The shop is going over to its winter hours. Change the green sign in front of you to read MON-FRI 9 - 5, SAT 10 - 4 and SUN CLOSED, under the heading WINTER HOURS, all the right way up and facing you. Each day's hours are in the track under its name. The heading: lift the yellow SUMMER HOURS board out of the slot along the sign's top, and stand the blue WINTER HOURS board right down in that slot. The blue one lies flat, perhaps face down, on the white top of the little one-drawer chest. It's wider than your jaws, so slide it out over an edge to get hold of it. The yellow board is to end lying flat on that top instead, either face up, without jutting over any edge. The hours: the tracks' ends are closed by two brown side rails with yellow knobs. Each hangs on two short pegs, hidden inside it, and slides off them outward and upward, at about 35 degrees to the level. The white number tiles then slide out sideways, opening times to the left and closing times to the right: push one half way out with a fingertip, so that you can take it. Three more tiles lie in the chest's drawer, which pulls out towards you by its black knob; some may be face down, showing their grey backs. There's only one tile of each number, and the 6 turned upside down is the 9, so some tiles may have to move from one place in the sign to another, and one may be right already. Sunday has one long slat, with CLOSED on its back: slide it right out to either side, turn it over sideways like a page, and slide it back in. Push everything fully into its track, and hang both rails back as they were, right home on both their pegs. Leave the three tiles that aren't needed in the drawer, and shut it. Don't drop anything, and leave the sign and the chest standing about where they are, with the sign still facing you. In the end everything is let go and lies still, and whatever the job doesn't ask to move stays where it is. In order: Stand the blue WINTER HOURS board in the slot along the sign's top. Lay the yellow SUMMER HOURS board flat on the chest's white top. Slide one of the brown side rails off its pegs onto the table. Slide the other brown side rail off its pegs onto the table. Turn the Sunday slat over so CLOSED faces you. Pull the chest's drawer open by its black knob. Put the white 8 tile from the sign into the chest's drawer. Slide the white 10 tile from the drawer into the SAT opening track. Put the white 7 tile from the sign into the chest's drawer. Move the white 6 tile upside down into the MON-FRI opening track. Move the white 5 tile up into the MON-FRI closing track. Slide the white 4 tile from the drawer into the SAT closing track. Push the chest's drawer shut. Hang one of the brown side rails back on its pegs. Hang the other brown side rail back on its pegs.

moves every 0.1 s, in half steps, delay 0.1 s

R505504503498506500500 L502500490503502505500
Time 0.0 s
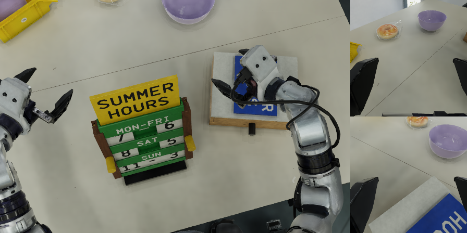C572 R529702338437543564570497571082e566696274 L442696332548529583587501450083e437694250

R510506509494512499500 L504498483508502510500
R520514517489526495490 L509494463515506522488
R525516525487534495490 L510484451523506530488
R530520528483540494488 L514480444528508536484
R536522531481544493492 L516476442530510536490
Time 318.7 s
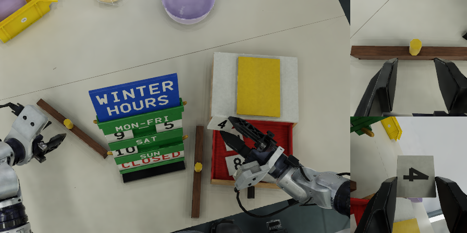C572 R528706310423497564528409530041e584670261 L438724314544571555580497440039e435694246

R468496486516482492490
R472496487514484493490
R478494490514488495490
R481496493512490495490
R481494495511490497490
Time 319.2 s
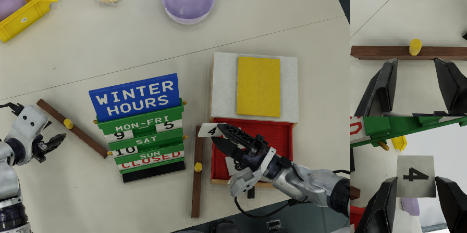C572 R523706307417498555519405525041e584671262 L438724314544571555580497440039e435694246

R481492493511490497490
R483494496511490497490
R488492499509494498490
R491490502
R497490503
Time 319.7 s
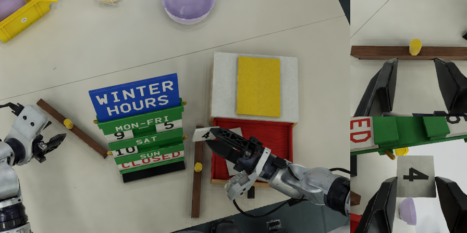C572 R521707306413498550515403521041e583673263 L438724314544571555580497440039e435694246

R495490503
R495490503
R497490503
R496492501
R498494501
R498496500
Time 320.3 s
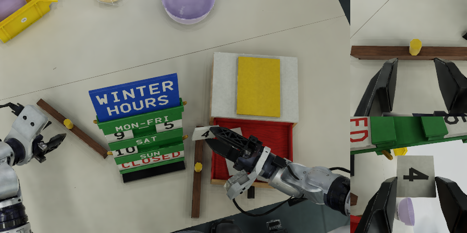C572 R520706307413497550515403519041e583672263 L438724314544571555580497440039e435694246

hold
hold
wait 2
R494500499
R487498495
R481498493502500499490
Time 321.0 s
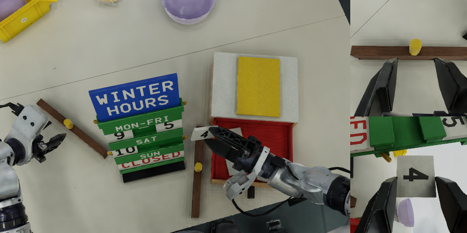C572 R519705306413496549515403519041e583673263 L438724314544571555580497440039e435694246

R477496494
R478498497
R482500500
R489504502
R495506505
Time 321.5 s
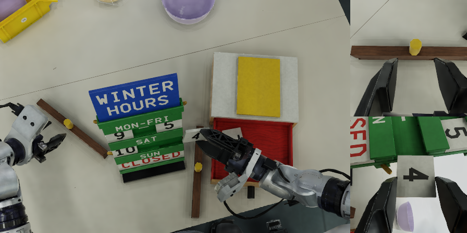C572 R515705306413496549515403519041e583674264 L438724314544571555580497440039e435694246

R500510502
R501514502
R502512500
R504508501
R502506500501502494490
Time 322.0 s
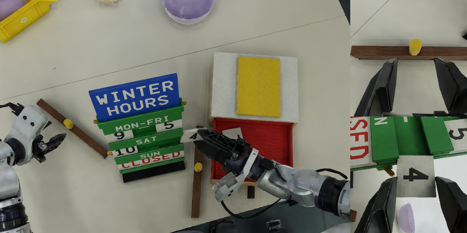C572 R514706306413495549516403519041e582675264 L438724314544571555580497440039e435694246

R500504500502500490490
R496502499502498484490
R496500501502498482490
R494498501502498484490
R494498499501498486490
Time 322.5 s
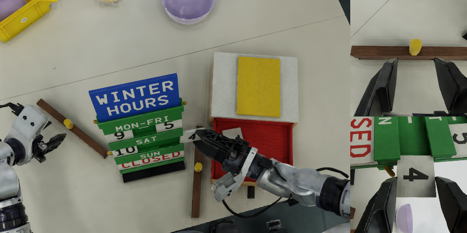C572 R513705306412502547507402517041e582674264 L438724314544571555580497440039e435694246

R498500500500500490490
hold
hold
hold
hold
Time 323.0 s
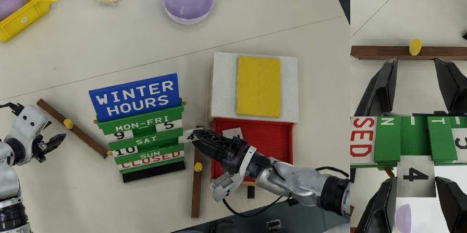C572 R513705305412506547503401516041e582672264 L438724314544571555580497440039e435694246

R494500499499500498490
R486498497499498496490
R478498497499498494490
R475498494501498494490
R483498496501500496514
R490498498500500498514
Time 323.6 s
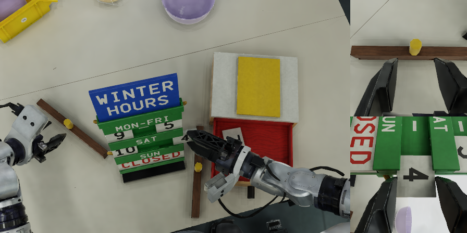C572 R510705305412509546498401517041e582673265 L438724314544571555580497440039e435694246

R496498499500500500512
R498496501
R498496500
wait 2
R505496495
R513496489
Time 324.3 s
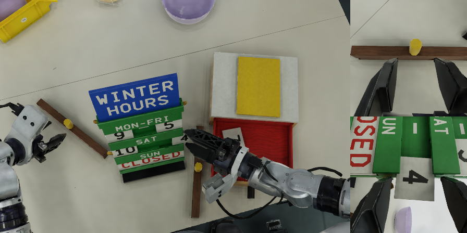C572 R509704305412510546498401516053e582672265 L438724314544571555580497440039e435694246

R525496481500498502495
R532496477500496502495
R532500487498492501478
R529504499497488503481
R529508509495488503472
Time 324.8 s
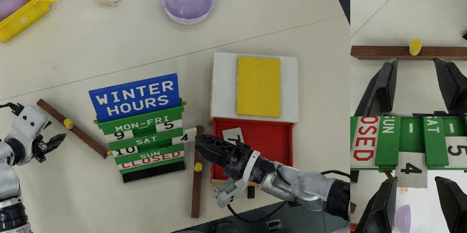C572 R515703302410508544500402517032e583668262 L438724314544571555580497440039e435694246

R530508511496488501481
R519508517498492501483
R507510522498496500492
R491510520500498500491
R486508517
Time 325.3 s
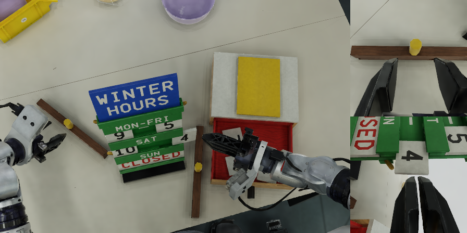C572 R517704306408507538501402519000e583670264 L438724314544571555580497440039e435694246

R477506509
R472502504
R468500496
R465500493
R472500495
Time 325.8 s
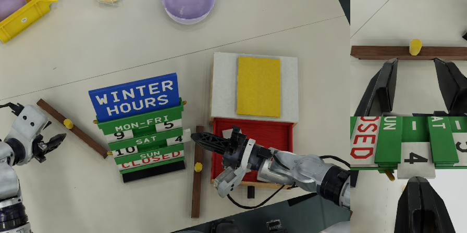C572 R511705306408507537500402518000e582673266 L438724314544571555580497440039e435694246

R480500497
R490500498
R496498499
R504498499
R509498498
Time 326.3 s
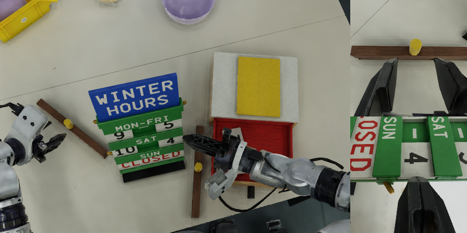C572 R508705305408507538500402518000e581674266 L438724314544571555580497440039e435694246

R519498496
R524498495
R526498496
R521500497
R519500496
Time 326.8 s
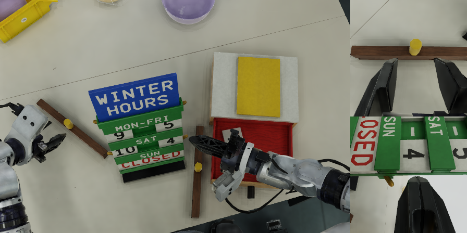C572 R512704304408507538500402519000e582672265 L438724314544571555580497440039e435694246

R519502496
R521502497
R517504496
R513504497
R509506498
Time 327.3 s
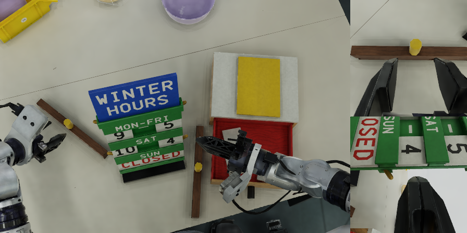C572 R515703304408506538501402518000e583670263 L438724314544571555580497440039e435694246

R506506499
R506508499
R506508501
R504506501
hold
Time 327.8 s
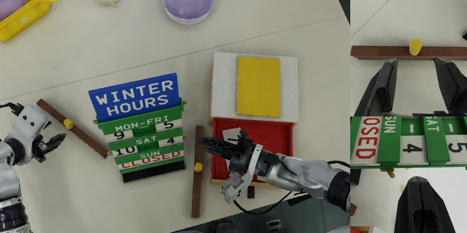C572 R515704304408507538500402518000e583669263 L438724314544571555580497440039e435694246

hold
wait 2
R508502494501502496514
R515506487501502494506
R532514471503504486506
R543522459506504483500
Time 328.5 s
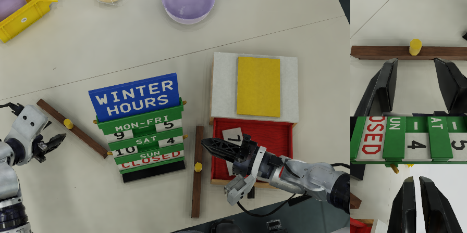C572 R519705302409511540496402518005e583666261 L438724314544571555580497440039e435694246

R552526449508504477515
R553528445510504478512
R552526447510504478507
R553526445507504479508
R554526445507504479508
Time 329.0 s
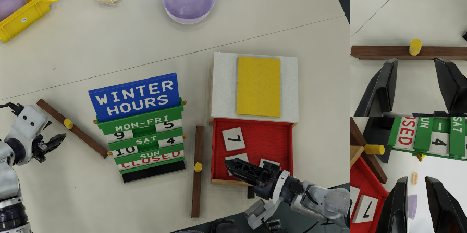C572 R531710291414524545479403512022e584657255 L438724314544571555580497440039e435694246

R557528442507504479505
R557528442507506479507
R559528442507506479506
R559526444507506481500
R553528451507506479505
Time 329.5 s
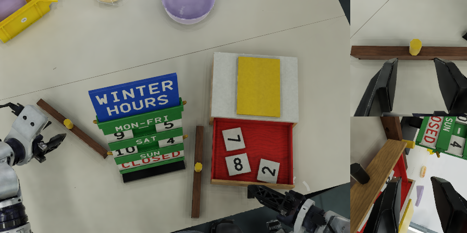C572 R544715279420534550465406508032e582653253 L438724314544571555580497440039e435694246

R547530458506506475505
R538528464506506477500
R523518475501504486500
R512522484501506486500
R507526489502506482500
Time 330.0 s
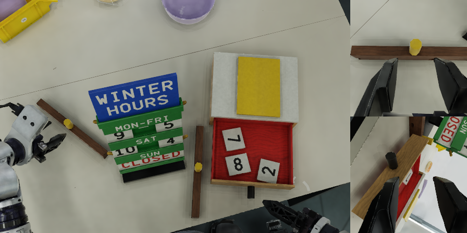C572 R550718275427540555453412502037e583655253 L438724314544571555580497440039e435694246

R505532489501508478500
R505524489500506482500
R502522490500506484500
R502522492499506485500
R499522494499506485500
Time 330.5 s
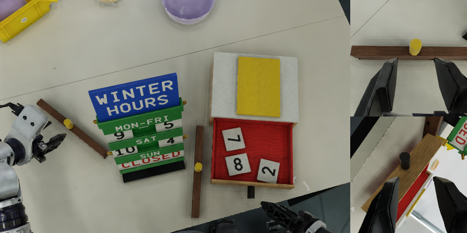C572 R550723275435547559442418501037e585659253 L438724314544571555580497440039e435694246

R499520494499506485500
R500514492498504489500
R500508490497502495500
R501506488
R501506488494502499500
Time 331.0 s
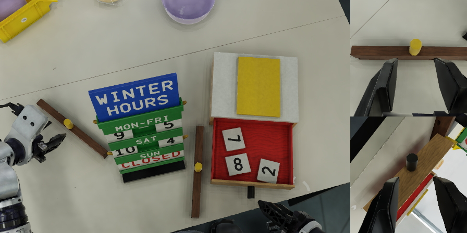C572 R549724275439549562437422499037e586662253 L438724314544571555580497440039e435694246

R501506486494502499500
R501506486494502501500
R500504490
R499502496
R499502496
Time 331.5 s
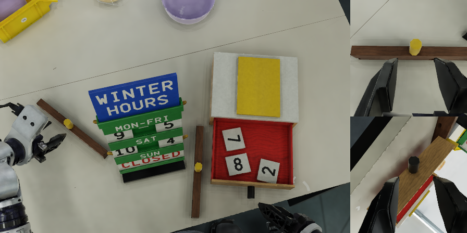C572 R550725274439551561437422501037e586662252 L438724314544571555580497440039e435694246

hold
hold
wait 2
R494504507
R489510512
R480522524
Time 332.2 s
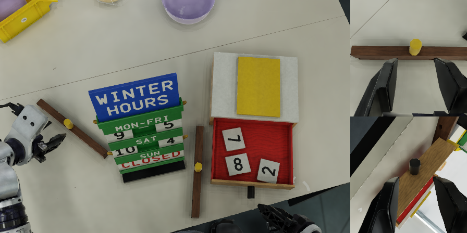C572 R549726274440552561437422504037e586664253 L438724314544571555580497440039e435694246

R472528532
R473526535
R478522530
R486518525501498496494
R487514521502500499494
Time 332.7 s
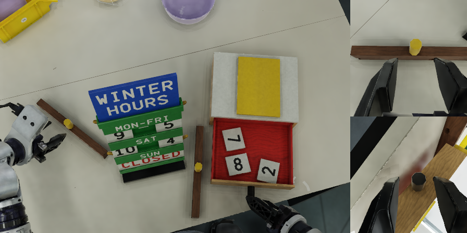C572 R544731279439552560437422504035e587669254 L438724314544571555580497440039e435694246

R492508515
R496502509
R500498510502498499468
R500496508502498499468
R502500507501500496482
